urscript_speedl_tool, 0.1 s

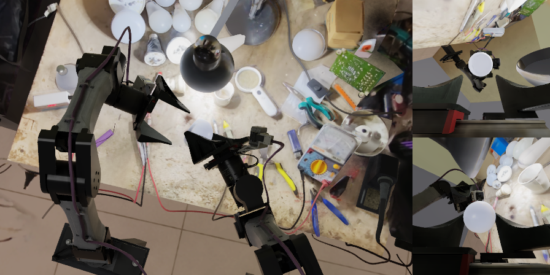R -14 1005 223, -45 0 89, 47 85 23, 75. L -69 990 241, 86 45 -25, 48 -51 71, 86. Camera 1154, 0 98 21, 100 0 0

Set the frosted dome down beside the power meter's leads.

speedl(in_tool([0.000, 0.000, 0.000, 0.00, 0.00, 0.00]), a=5) # right
rq_move(67) # right
speedl(in_tool([0.000, 0.000, 0.000, 0.00, 0.00, 0.00]), a=5) # left
rq_move(0) # left
